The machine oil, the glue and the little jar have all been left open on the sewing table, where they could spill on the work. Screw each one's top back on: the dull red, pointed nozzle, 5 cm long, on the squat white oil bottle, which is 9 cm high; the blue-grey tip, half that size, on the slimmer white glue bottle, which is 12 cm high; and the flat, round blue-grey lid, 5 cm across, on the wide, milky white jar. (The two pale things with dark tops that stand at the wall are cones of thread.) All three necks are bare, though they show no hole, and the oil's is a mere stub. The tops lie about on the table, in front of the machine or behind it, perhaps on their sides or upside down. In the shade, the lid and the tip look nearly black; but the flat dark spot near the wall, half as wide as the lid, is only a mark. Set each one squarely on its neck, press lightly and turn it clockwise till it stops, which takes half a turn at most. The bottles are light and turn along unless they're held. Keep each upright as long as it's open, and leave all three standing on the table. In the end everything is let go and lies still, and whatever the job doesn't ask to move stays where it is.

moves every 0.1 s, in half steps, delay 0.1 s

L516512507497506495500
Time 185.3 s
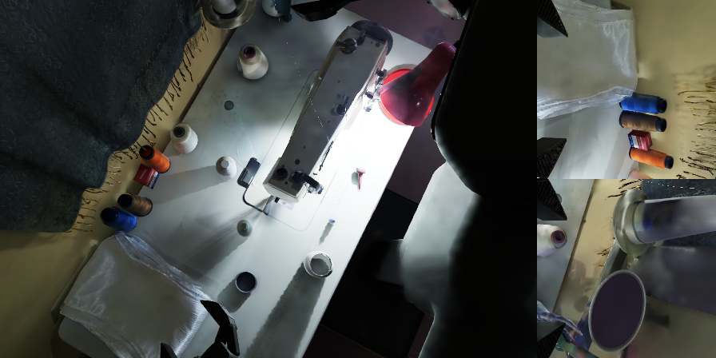C579 R513685384421557520521495598103e626638312 L458715221440559554568502573103e570631180

L534524515493510492500
L550530522491514489486e490478455
L558536524490516487486e483472443
L564538523488522488477
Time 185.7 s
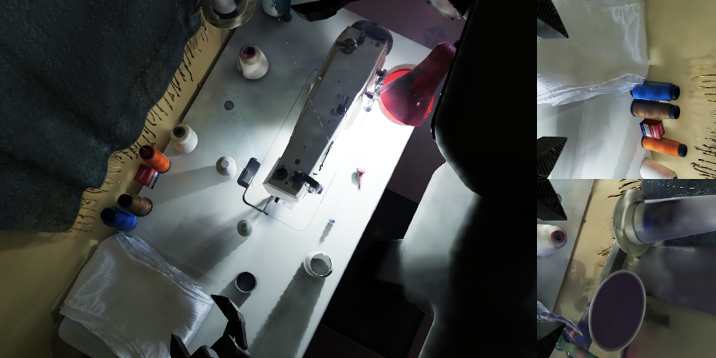C579 R513685384421557520521495598103e626638312 L466721224448566555574501568094e569629176

L565540524488520488484
L544526516493512492491
L542524517497512495500e484486472
L550530517494514494500e479486468
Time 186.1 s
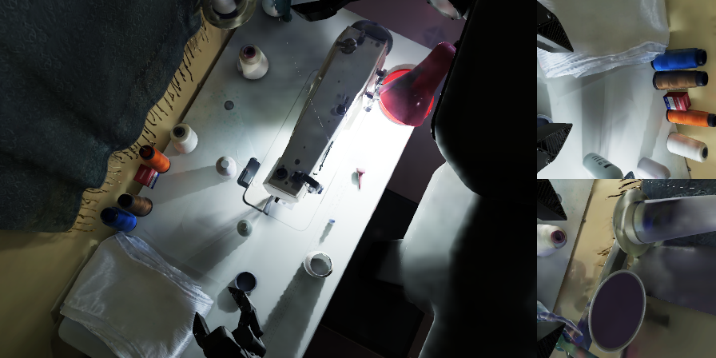C579 R513685384421557520521495598103e626638312 L475726228457571556580501560078e567627171

L556536513492516493500
L537520508495510496500
L528516504496506498500
L528518504496508498500
